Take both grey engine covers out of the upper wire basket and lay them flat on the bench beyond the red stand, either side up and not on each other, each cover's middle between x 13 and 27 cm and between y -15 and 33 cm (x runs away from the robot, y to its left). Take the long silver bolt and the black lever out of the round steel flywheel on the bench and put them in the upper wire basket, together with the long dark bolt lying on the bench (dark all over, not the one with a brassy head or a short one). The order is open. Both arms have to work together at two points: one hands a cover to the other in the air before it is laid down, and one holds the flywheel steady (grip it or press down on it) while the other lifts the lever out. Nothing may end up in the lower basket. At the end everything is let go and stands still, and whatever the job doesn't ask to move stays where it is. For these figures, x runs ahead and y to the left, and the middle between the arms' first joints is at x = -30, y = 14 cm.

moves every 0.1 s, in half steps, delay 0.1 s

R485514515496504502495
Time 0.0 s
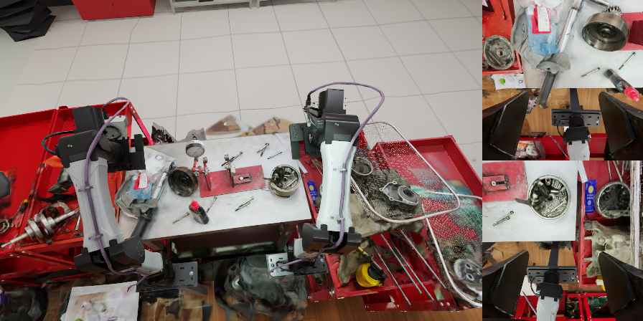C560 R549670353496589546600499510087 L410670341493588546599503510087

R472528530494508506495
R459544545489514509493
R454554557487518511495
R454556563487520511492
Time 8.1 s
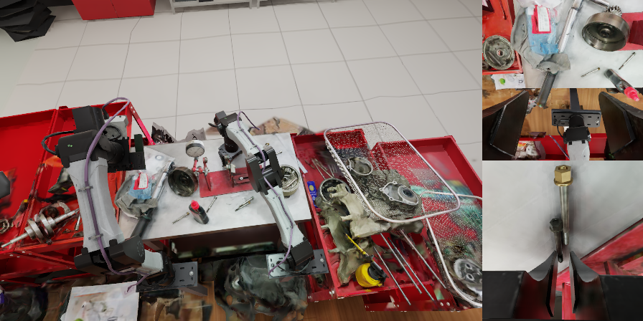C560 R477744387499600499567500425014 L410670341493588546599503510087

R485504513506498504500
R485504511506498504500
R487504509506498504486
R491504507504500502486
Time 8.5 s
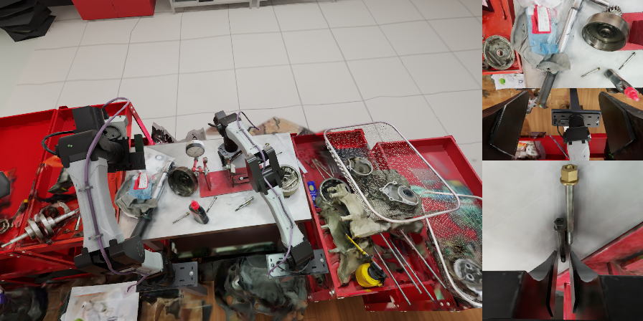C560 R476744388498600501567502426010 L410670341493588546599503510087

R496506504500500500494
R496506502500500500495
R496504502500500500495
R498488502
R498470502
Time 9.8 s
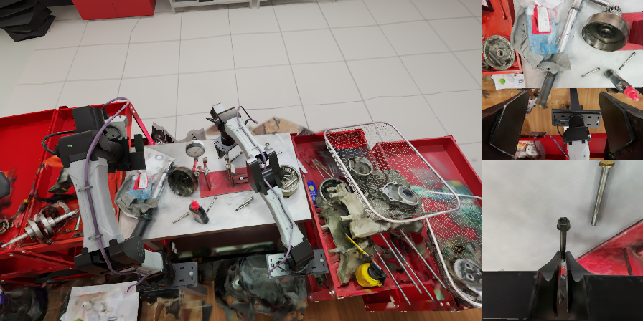C560 R472735392493599510567512427005 L410670341493588546599503510087

R520508475486500493495
R515506483490500495495
R511502489494500498495
R508500495
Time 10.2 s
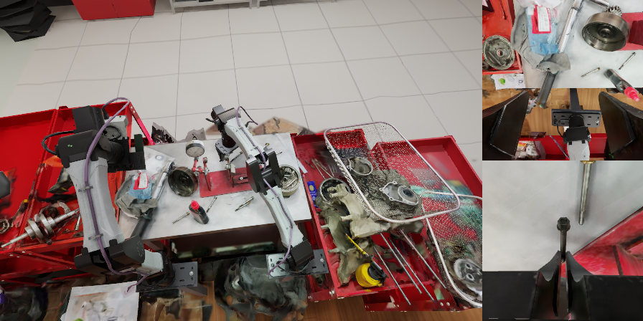C560 R474736389496600504567506426005 L410670341493588546599503510087

R504500496
hold
hold
hold
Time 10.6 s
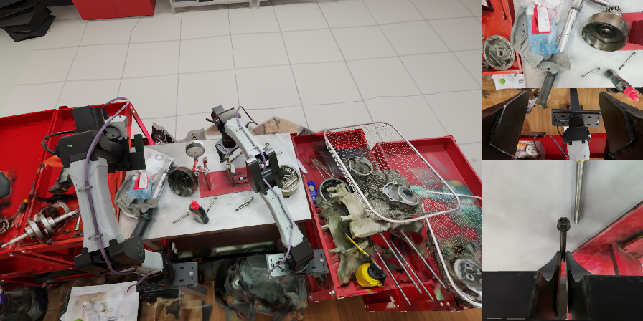C560 R475736388497600503567504426005 L410670341493588546599503510087

hold
R513484509
R529466518504500502495
R550456531508500505495
R569454543510500507495
R581450549511498509495
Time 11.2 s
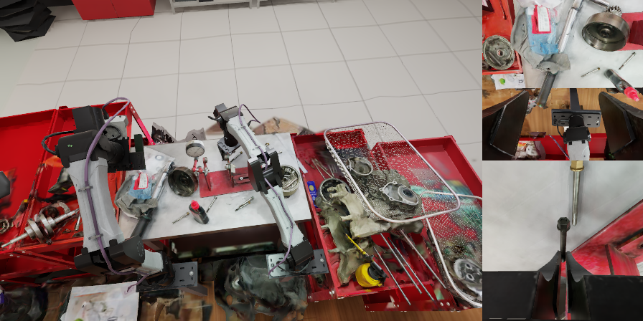C560 R478735390497600503567504426005 L410670341493588546599503510087

R579442549515496511495
R573436549517494511495
R567430550521492513495
R565424554525492516495
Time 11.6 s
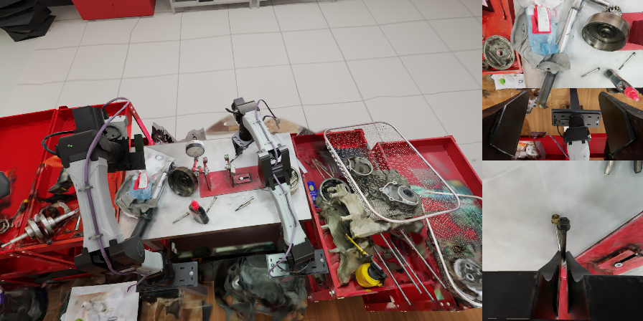C560 R492735397496600503566505425005 L410670341493588546599503510087

R564418558527492516495
R566410558531494514495
R568404559535494514495
R571408547531494512495
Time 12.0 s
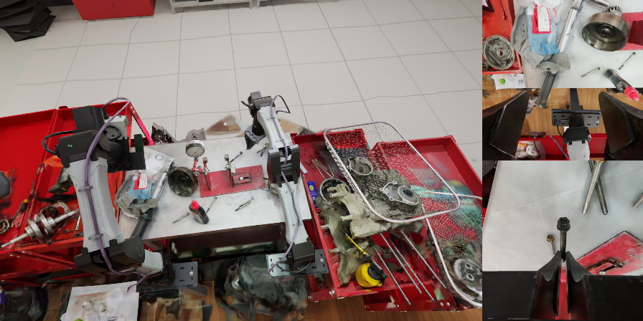C560 R505731403492599506565510425005 L410670341493588546599503510087

R571406543533496510495
R574408539534496508495
R574408535536496506495
R574408531536496504495
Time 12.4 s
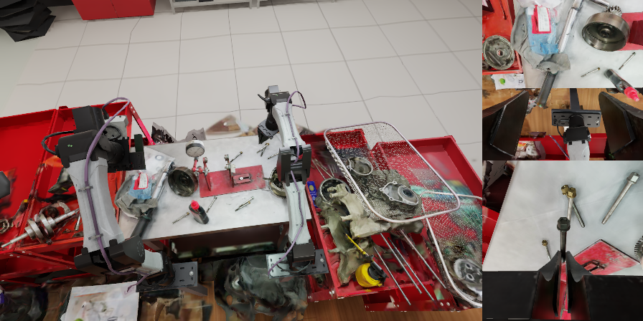C560 R517725406490599512564515425005 L410670341493588546599503510087

R574408529536498502495
R574408527538498500495
R575408523538498500495
R575406519538498498495
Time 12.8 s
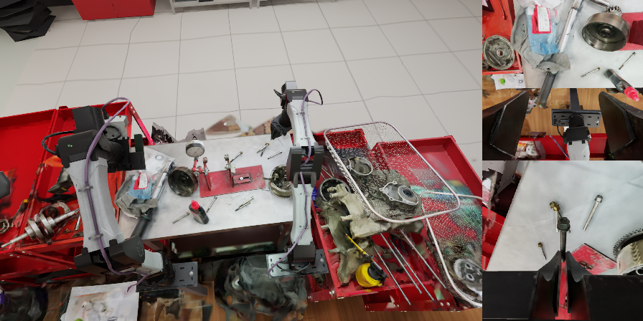C560 R530718406490598518563520425005 L410670341493588546599503510087

R577404519538498498495
R577404517538500497495
R577406513538500495495
R576406507537500492495
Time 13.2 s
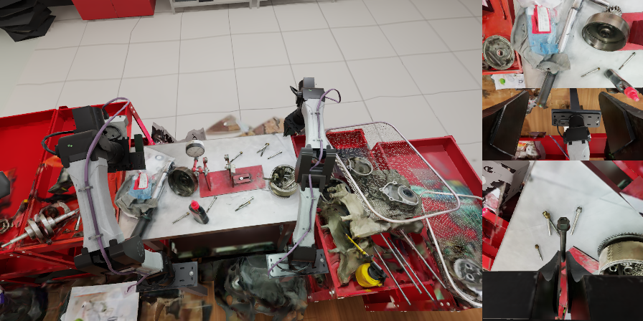C560 R542711405492596526561525425005 L410670341493588546599503510087

R576404507537498492495
R576402505539500491495
R578404503537500490495
R578404499537500488495
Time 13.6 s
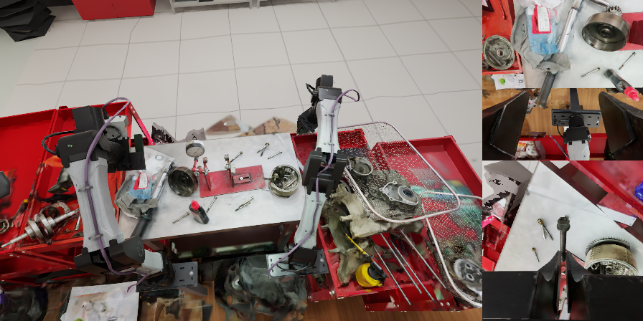C560 R554704403495595532560528425005 L410670341493588546599503510087

R578402499537500488495
R578402497537500486495
R578404497535500486495
R578406495535500486495
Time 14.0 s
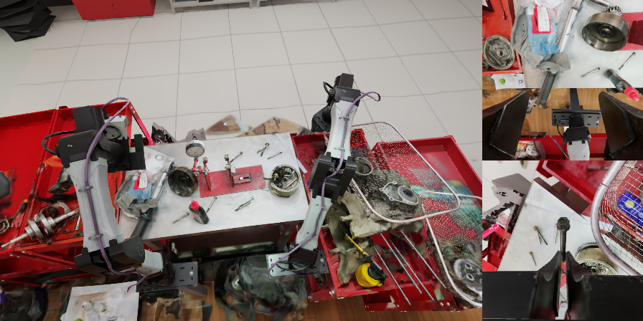C560 R567697399500592538559531425005 L410670341493588546599503510087

R580404495533500486495
R583402491533500484495
R583398487533500484495
R582418477523502487495
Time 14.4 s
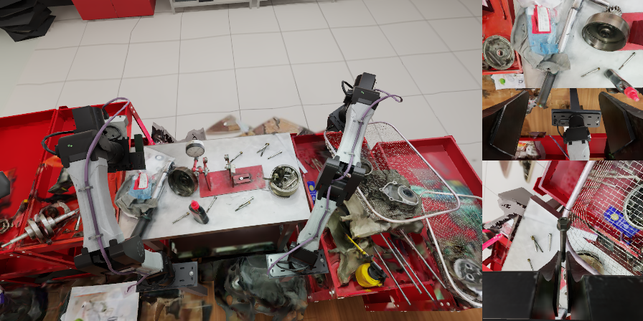C560 R580691397505590544557534425005 L410670341493588546599503510087

R580428473517502489495
R570462475506504494495
R558512476492504501495
R534566478477504511495
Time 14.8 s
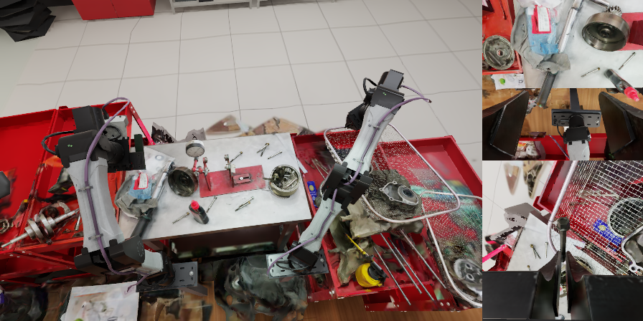C560 R593683392511587549555535424005 L410670341493588546599503510087

R517586483471502512495
R509582487475502510495
R511576487479502509495
R513558491486502505495
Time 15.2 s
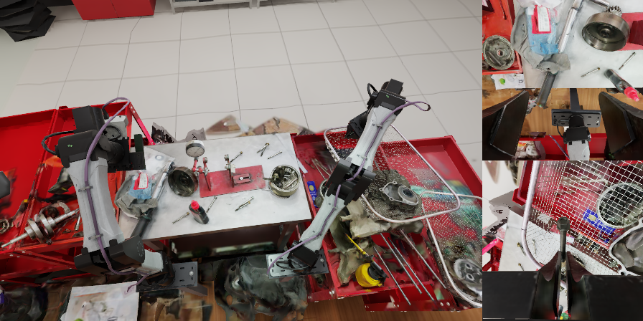C560 R595695389504594534551528419005 L410670341493588546599503510087

R516552497492502501495
R518546501496502498495
R520544503498502496495
R527524514505502492495
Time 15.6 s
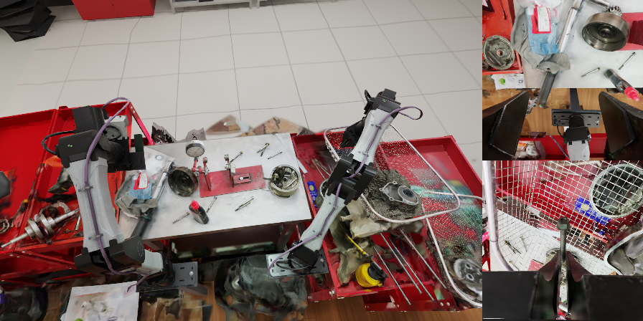C560 R593706385498597523549521415005 L410670341493588546599503510087

R529510520511502489495
R529508520511502489495
R527514518511502491495
R525508518511502489495
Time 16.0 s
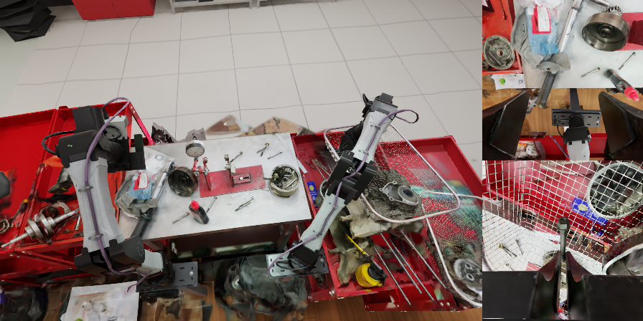C560 R593710385497598521549520415005 L410670341493588546599503510087

R527506518513502489495
R525500518513502489495
R525496518515502489495
R525496518513502489495
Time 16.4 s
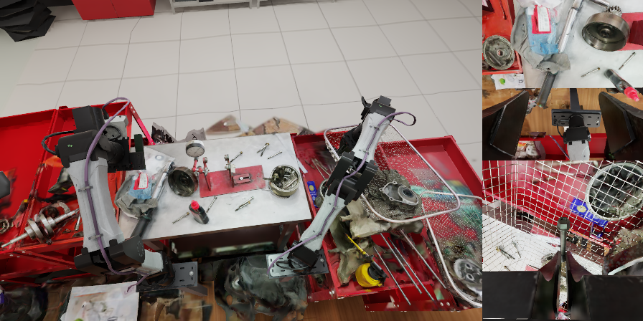C560 R593713385497598520549519415005 L410670341493588546599503510087

R525496516513502489495
R525496516511502489495
R523496516511502491495
R523496514511502491495
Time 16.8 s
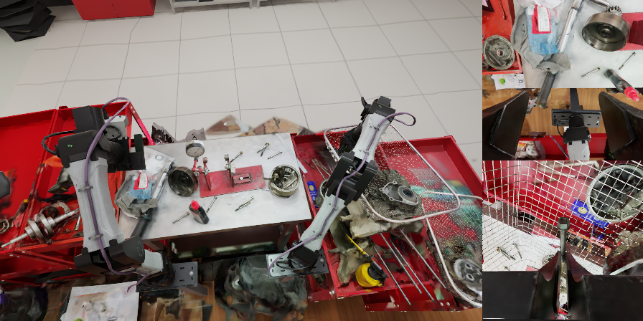C560 R593713385497598522549520415005 L410670341493588546599503510087

R523496514511502491495
R523494512509502491495
R519494511507502490495
R516494507505500492495
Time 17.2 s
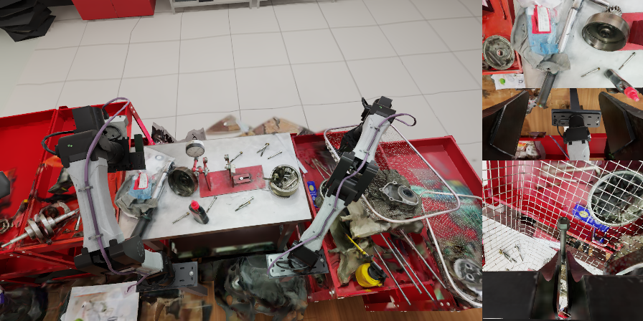C560 R595713387499597524549522415005 L410670341493588546599503510087

R506494502
R502494500
R498494498
R498494498
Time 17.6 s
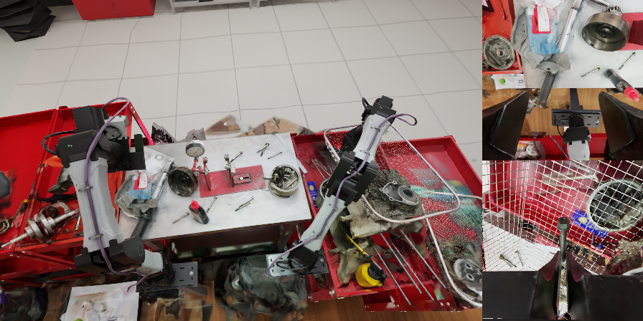C560 R597714388502597526549522415005 L410670341493588546599503510087

R498494498
R498494498
R498494498
R498494498
R498496498
R498496498
R498496498
R498496498500500500523
R498496498500502500523
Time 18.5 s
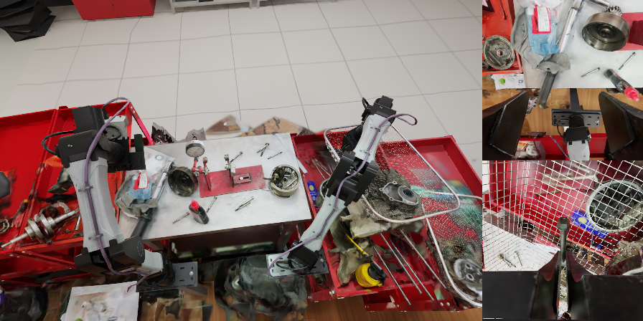C560 R597714388502597526550522416007 L410670341493588546599503510087

R498496500500502502519
hold
hold
hold
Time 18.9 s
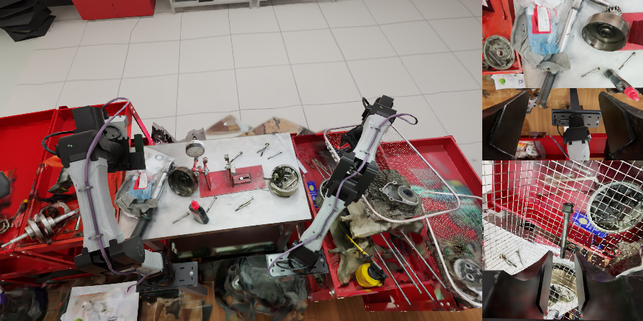C560 R597713388502596527550522416027 L410670341493588546599503510087

hold
R498482496
R498464496
R501448492498500498500
